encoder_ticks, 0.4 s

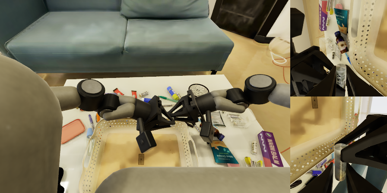R joints -33 74 -51 -131 -49 -42 -10, 343 -28 141, 0 85 -53, -1 53 85, 18. L joints -47 69 -71 -132 -49 -31 -10, 313 -19 145, -1 -85 -53, -1 53 -85, 14. Torso joints 200. Base. Camera 65 61 521, 69 -1 -72, 0 -100 1
1671,2888,1467,560,1492,1568,1938,18,1510,2830,1237,550,1493,1696,1937,14,200,0,0,2048

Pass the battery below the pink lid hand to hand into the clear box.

1671,2886,1467,561,1495,1569,1935,4,1510,2830,1237,551,1491,1696,1937,28,200,0,0,2048
